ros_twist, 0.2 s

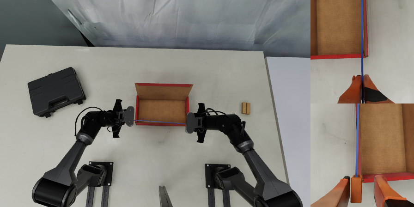R 227 -137 175, 16 40 -90, 99 -5 16, 30. L 238 160 158, 12 -34 -93, -99 3 -14, 2. Camera 60 22 971, 31 0 -95, 2 -100 0

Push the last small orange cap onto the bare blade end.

right_twist: {linear: {x: 0.003, y: 0.007, z: 0.000}, angular: {x: -0.01, y: 0.00, z: -0.01}}
right_gripper: {position: 0.030}
left_twist: {linear: {x: 0.001, y: 0.002, z: -0.002}, angular: {x: 0.00, y: 0.00, z: 0.00}}
left_gripper: {position: 0.000}
